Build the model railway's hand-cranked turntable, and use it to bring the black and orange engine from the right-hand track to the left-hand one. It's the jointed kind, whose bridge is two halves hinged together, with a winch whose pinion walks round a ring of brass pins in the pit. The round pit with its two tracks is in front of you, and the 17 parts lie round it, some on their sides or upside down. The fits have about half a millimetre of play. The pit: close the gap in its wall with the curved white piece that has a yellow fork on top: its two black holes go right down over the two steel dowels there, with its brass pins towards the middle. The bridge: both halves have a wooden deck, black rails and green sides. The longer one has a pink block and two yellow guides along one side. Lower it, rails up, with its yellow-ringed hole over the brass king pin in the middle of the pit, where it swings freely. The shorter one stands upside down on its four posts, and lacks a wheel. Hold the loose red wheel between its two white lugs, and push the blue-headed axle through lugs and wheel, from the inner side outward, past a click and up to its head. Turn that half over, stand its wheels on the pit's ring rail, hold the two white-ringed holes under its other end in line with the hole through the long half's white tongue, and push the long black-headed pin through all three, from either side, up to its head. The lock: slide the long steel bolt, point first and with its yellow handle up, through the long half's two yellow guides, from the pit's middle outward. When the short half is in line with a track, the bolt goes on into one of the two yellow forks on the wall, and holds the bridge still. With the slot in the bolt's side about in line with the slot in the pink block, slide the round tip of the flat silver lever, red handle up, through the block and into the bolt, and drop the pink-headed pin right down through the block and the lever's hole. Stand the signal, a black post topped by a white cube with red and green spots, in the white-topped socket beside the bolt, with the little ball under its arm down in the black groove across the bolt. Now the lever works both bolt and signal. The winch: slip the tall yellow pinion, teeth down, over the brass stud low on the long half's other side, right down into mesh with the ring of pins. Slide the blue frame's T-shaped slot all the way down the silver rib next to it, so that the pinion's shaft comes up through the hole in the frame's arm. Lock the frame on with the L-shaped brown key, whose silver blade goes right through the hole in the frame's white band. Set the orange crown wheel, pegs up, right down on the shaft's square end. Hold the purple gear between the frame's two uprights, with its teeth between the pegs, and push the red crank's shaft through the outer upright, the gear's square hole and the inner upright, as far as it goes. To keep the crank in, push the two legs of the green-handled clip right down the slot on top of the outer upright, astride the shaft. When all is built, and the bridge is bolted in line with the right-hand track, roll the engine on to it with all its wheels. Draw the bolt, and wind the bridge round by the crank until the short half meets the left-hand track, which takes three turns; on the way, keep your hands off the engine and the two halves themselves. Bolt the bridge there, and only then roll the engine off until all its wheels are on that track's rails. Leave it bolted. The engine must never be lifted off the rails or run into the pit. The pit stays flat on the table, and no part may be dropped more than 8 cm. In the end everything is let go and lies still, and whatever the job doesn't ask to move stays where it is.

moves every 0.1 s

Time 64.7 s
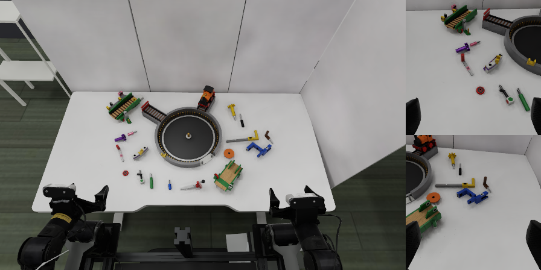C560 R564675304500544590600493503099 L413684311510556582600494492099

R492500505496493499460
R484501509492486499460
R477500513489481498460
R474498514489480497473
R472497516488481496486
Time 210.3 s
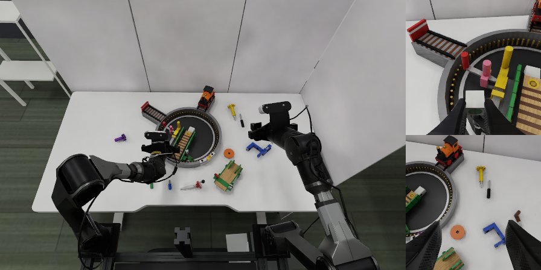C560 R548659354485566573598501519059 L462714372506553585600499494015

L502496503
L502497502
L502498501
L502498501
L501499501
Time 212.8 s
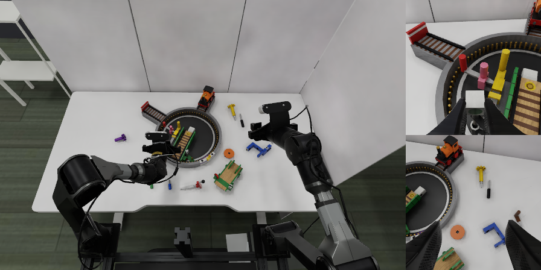C560 R548659354485566573598501519059 L463714371506551586600498495015

L498502500
hold
L499501501
hold
hold
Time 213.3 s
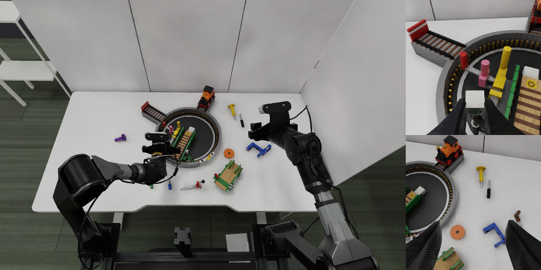C560 R548659354485566573598501519059 L463714371505552585600498495015

L500500501
L500501501
hold
L499502500
L499503500
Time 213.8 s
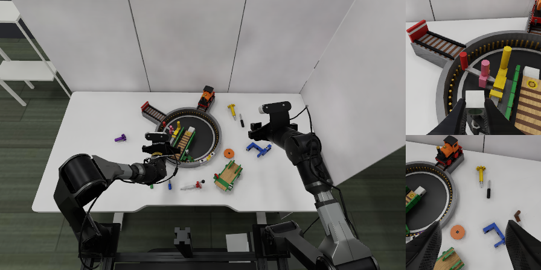C560 R548659354485566573598501519059 L463715371506551586600499494015

L500504500
L500505500
L500504500
L500503500
hold
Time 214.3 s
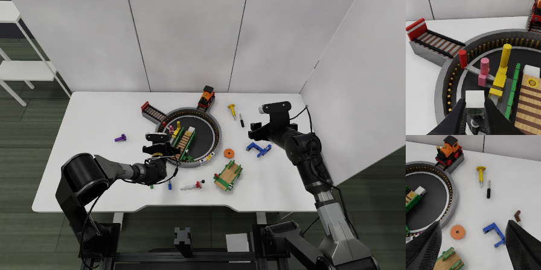C560 R548659354485566573598501519059 L463716372506551586600498494015

hold
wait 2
L500504500
L500507500
L500507500
L500507500
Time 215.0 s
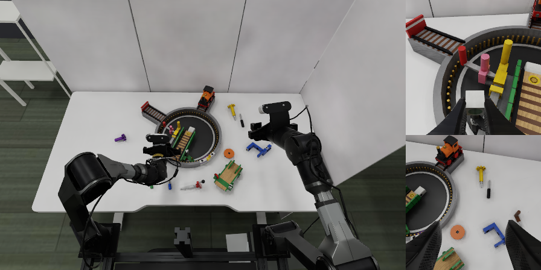C560 R548659354485566573598501519059 L463718371506552586600499494015

L500507500
L500506500
L500504500
L500503500
hold
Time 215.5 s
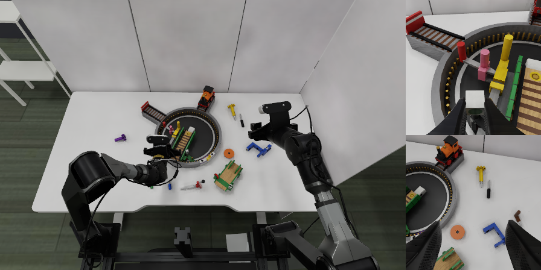C560 R548659354485566573598501519059 L463720372506551586600499494015

hold
hold
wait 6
L500500500499500500514
L500500500499499500514
L500500500499500500511
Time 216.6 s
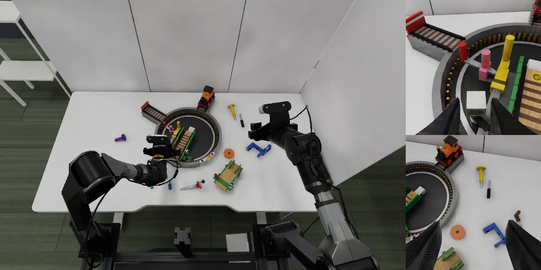C560 R548659354485566573598501519059 L463720372505551586600499495027

hold
hold
hold
hold
hold
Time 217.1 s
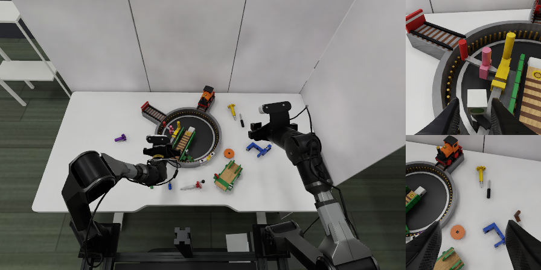C560 R548659354485566573598501519059 L463720372505552585600499494028

hold
L501498500
L501498501
L501498501
L501498501
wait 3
R493502491499494497470 L500491493
R486504482499489495470 L500483486
R480507471499482492482 L498477479499500496500
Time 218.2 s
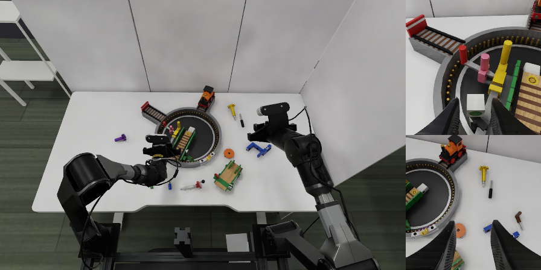C560 R545658351482566573597498525031 L463716370506551586600497495028

R476511464499478491500 L496476475498500492500
R475514462499476490500 L494484481496500486514
R475514462499476490500 L493492488494500482514
R476514462499476490500 L492498492492499479508
R478513462499476491500 L492498495492499478500
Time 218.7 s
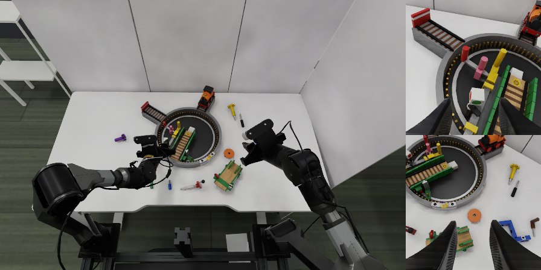C560 R535661337468569565583487554030 L460709365516554583596474498042

R480513462500476491500 L492498494492499479500
R481513463500476491500 L492498494492498479500
R482514464500476491500 L491499493490497480500
R483513464500476491500 L490499492489497480500
R484513465501475491500 L488499491488496481500
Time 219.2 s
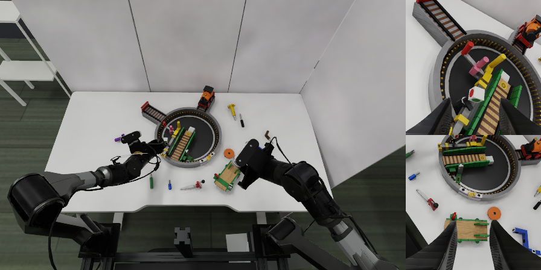C560 R527664324456572554558477578030 L456706363528557577584446509042

R485513465501475492500 L486500490488495482500
R486513466501475492500 L485501489486493483500
R487513466500475492500 L483502488485493484500
R488513467501475491500 L481502487484491486500
R489512467501475491500 L479503486484490487500
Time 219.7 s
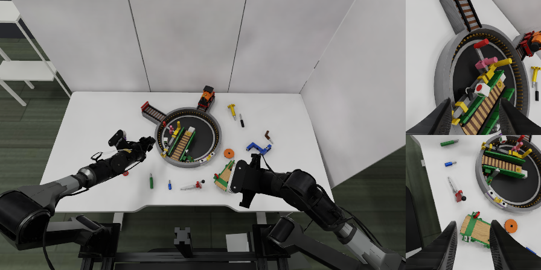C560 R521667312447575539526470592030 L449704361534563570566431529042

R490512467501476491500 L478504486483489489500
R492512470501477492500 L478503486483488491500
R495510479501484494500 L484503489487491494500
R497509484501487494500 L485502492490491497500
R498509486500490495500 L485502493492492499500
